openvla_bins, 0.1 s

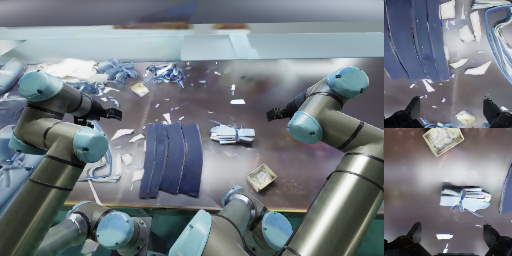R 369 -37 669, 1 23 97, -100 1 1, 88. L -348 -41 673, 3 18 98, -100 1 3, 88. Camera 915, -2 -65 -76

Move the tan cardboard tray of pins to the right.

131 132 135 124 129 135 255 128 128 128 128 128 128 255
